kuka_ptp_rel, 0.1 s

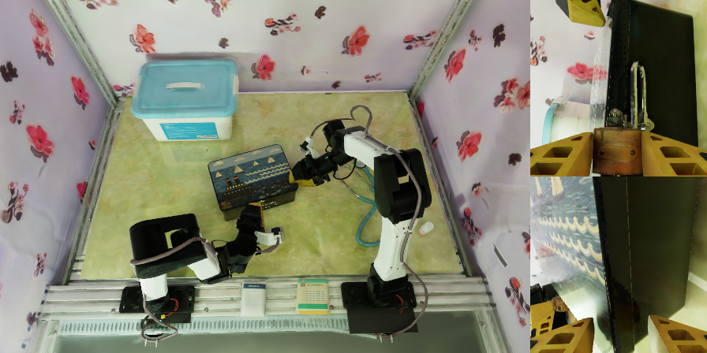R joints 13 115 78 -53 -52 0, 326 -91 80, -18 77 -61, 15 -59 -79, 34. L joints -71 105 19 70 -50 66, 235 23 81, 93 -33 -18, -23 -13 -96, 29. Camera -152 11 960, 49 -1 -87, -2 -100 0

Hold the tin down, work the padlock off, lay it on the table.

R: PTP_REL {A1 -0.01, A2 -0.08, A3 -0.08, A4 0.08, A5 0.00, A6 0.02}
R: GRIP(33.0)
L: PTP_REL {A1 -0.07, A2 0.04, A3 0.31, A4 -0.84, A5 -0.15, A6 -0.07}
L: GRIP(0.0)
